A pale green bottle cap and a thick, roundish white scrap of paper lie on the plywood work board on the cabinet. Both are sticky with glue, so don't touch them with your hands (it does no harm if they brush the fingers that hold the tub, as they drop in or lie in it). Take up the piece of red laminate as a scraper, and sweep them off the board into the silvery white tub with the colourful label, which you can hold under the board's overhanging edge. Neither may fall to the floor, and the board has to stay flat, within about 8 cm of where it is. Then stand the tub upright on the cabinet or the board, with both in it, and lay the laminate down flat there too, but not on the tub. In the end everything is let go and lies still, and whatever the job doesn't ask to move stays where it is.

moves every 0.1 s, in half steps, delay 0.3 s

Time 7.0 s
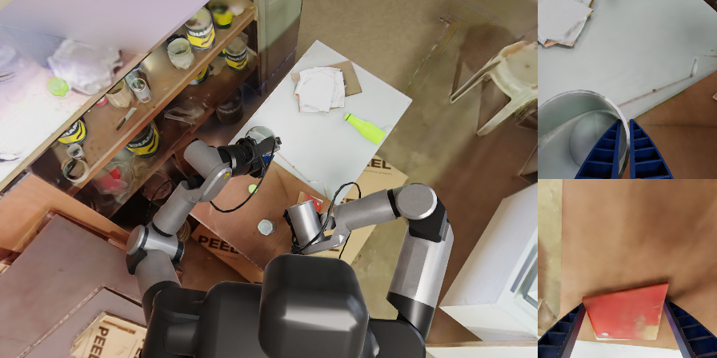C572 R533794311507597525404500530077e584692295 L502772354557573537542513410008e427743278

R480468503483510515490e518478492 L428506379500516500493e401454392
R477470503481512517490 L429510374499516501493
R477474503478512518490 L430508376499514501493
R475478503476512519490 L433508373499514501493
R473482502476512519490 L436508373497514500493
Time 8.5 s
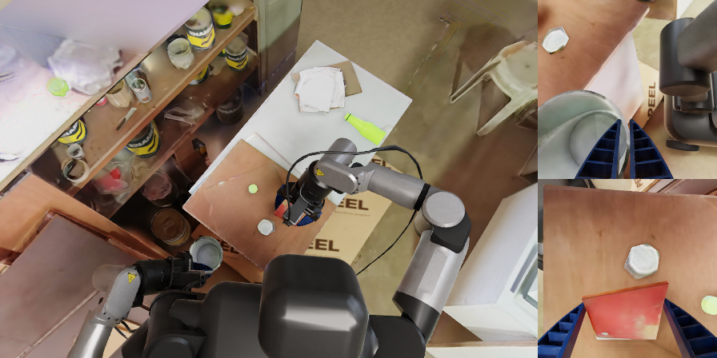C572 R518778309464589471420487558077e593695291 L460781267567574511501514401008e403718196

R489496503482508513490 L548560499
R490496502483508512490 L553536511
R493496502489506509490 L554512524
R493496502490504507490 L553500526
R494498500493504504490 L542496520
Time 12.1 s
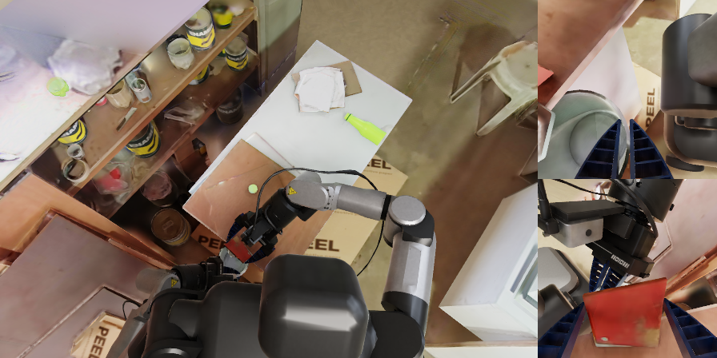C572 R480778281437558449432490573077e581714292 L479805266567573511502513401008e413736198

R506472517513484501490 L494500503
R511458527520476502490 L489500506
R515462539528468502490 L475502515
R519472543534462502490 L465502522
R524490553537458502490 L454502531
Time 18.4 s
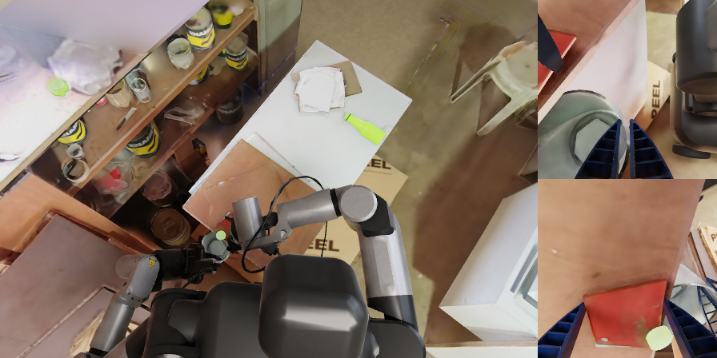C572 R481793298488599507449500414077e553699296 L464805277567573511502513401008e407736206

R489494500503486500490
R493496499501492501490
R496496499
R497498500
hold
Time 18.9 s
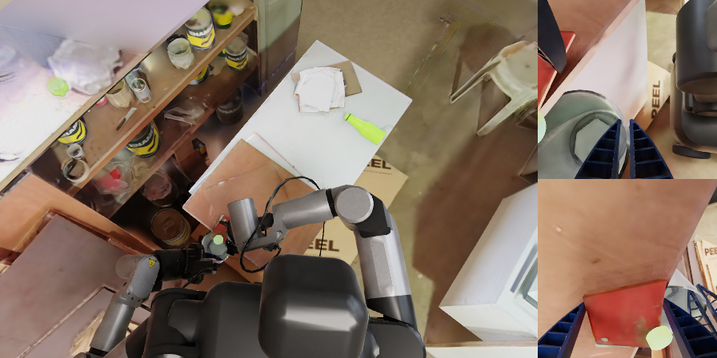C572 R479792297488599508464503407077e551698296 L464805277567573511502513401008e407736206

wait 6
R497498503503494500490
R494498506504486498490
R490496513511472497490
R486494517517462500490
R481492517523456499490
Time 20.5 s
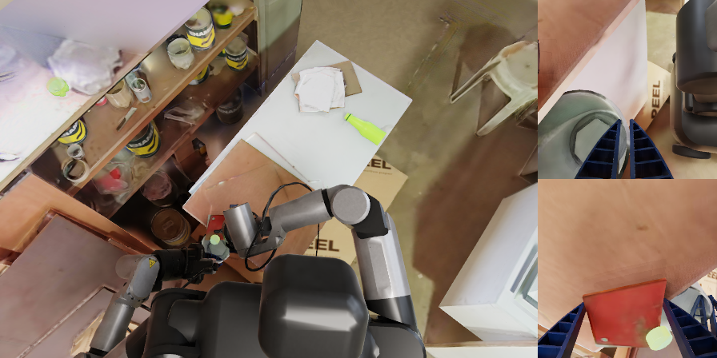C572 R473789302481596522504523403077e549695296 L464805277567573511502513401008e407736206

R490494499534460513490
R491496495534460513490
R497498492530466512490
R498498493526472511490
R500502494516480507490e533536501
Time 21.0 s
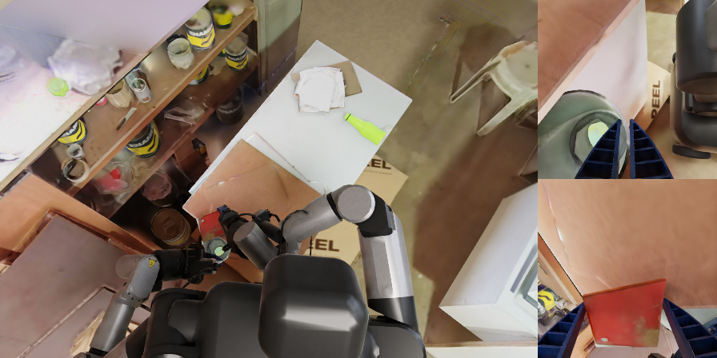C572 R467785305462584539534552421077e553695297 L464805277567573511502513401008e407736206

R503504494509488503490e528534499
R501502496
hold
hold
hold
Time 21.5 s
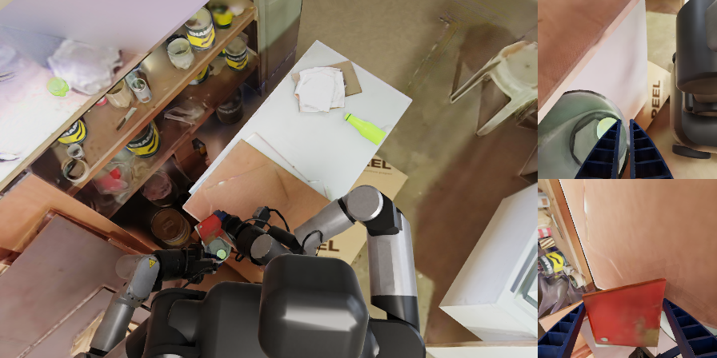C572 R466783305445571544545569444077e560701297 L464805277567573511502513401008e407736206

hold
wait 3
R509502503497504500490 L493500493
R514504505493506499490 L486500489
R530508509486514498490 L468498475
R541508515482518496490e533500501 L457494464
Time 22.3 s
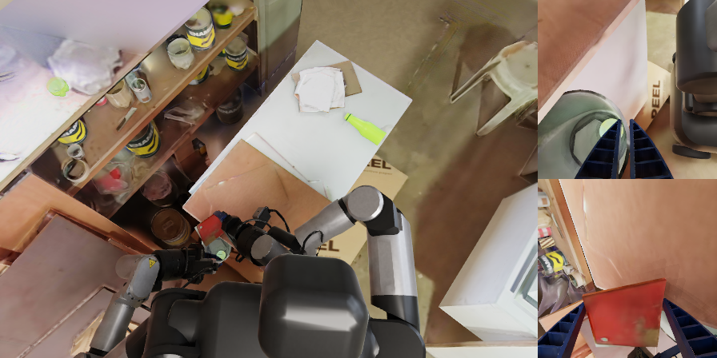C572 R466783304445571544545569444076e560702297 L464805277567573511502513401008e407736206

R557508518474526495490e544494500 L453472469
R567510520469530495490 L458450480
R568508521467532494490 L470418499
R568506524469532492490 L479398510
R564502525470532494490 L491400530e459442519
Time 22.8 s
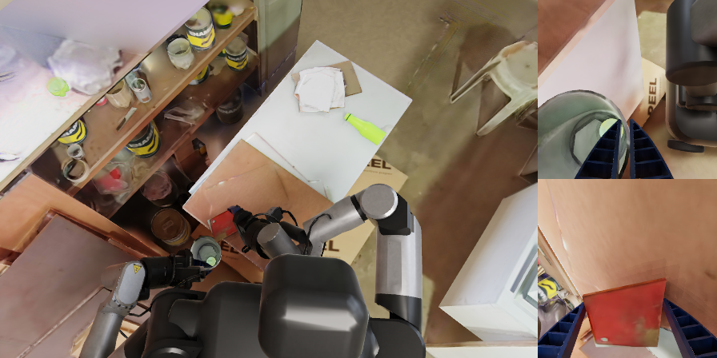C572 R477786307456581539536556425076e568700297 L456800271567573511503513401008e405728202

R566502527470532494490e541486495 L498414540501498501493e458448532
R564502528470532494490e539492493 L518442562501492501493
R563502527469534495490 L533464578501488501493
R557502524472532495490 L552482599503486500493
R553502523474530495490 L559498612503484500493
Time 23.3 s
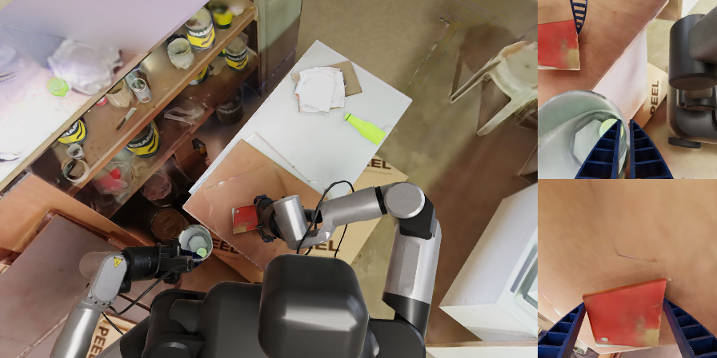C572 R495789311471593522514527405076e578695296 L453778278567573512505512401008e397717206

R543506519480522495490 L564504613503484500493
R534510519484518496490 L564506613501484501493
R520514511489512497490 L556506595501488501493
R513516510493508499490 L546508580503490500493
R506516503 L531514552501494499493
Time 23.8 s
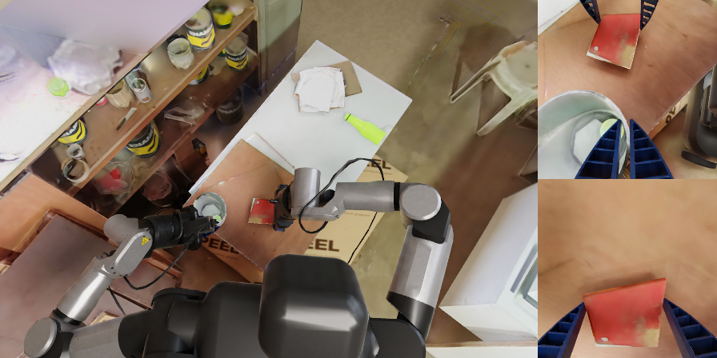C572 R508790315479598505491504400076e584694295 L466776304563574523522512403008e391720228

R500516500 L521518531501496499493
R499512499 L510520512
R500508500 L506520503
R499504501 L503516500
L503512500
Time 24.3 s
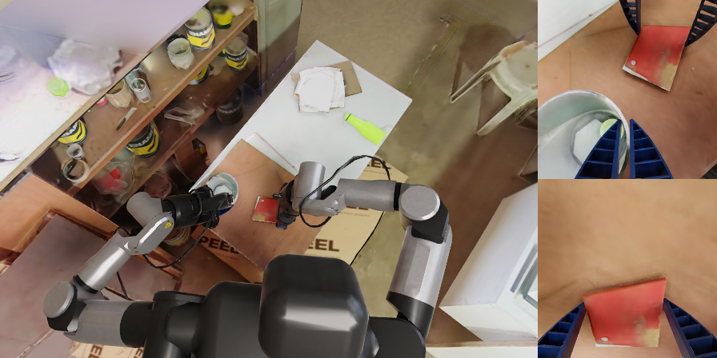C572 R511793316480598502487499401077e584696295 L473780319561574529529513405008e393726245

L503506500
hold
hold
hold
hold
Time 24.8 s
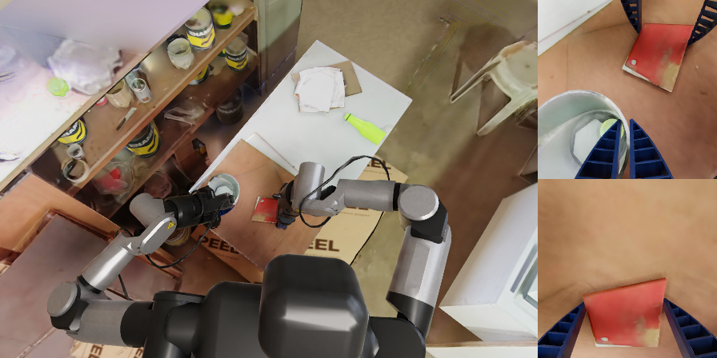C572 R511794316480598502486499401077e584697295 L474782319561574529529513405008e394728244

hold
R500500500500500500519 L499500499499500499523
R500500500500500500519 L499500499500500500523
R500498500500500500514 L499500501500500500517
L500496500
R500488500 L500490500
R500478500 L499484501
R501450501 L499470499
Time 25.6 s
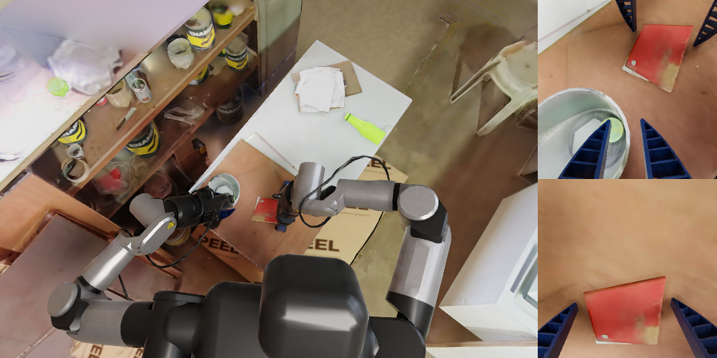C572 R511794316480598502486499401093e584696295 L474782319561574529529513405029e394728244

R500428503 L497456500
R499420507 L484442496
R499424504 L473432491
R500444503 L466440487
R499464504e508494497 L466448487
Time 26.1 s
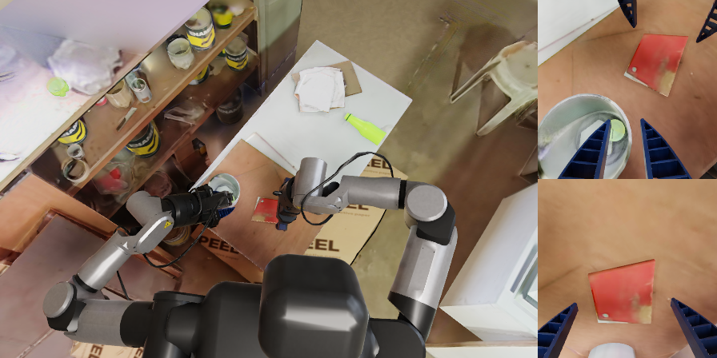C572 R511784316481598501486498401093e585691295 L473775319562573529529512405029e393725244

R501484501e504506498 L474466489
R500494500 L483478492
L491492495
L497498497
L499500499
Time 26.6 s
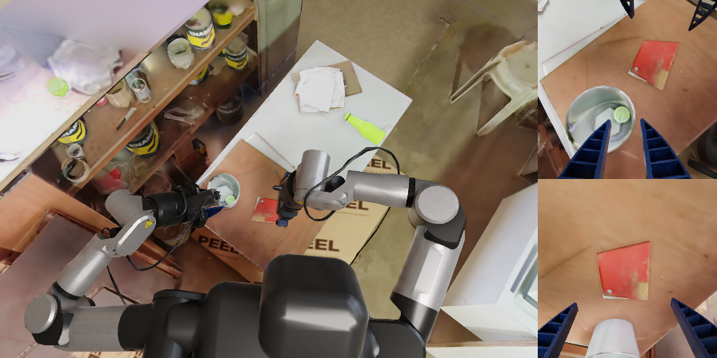C572 R511774316480598502487499401093e587687294 L467763316562573529529513405029e389717241

hold
hold
hold
hold
hold
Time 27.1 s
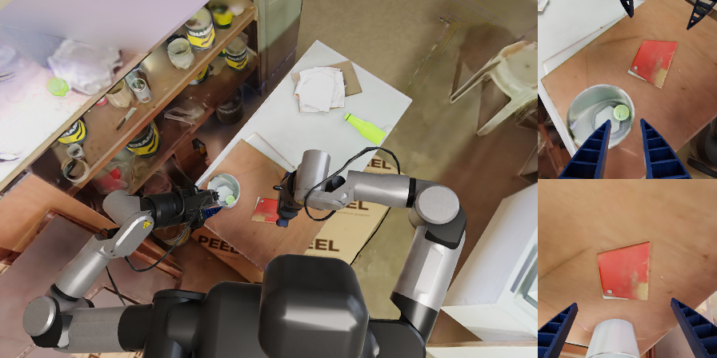C572 R511774316480598502486499401093e587687294 L466762316562573529529513405029e389716240

hold
hold
hold
hold
hold
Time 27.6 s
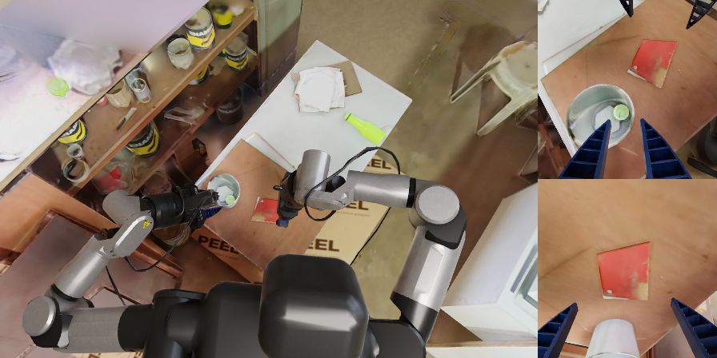C572 R511774316480598502487499401093e587687294 L466762315562573529529513405029e389716240

hold
hold
hold
hold
hold
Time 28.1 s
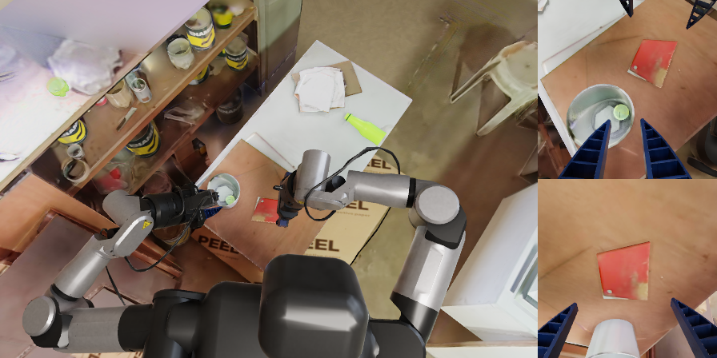C572 R511774316480598502487499401093e587687294 L466762315562573529529513405029e389716240

done
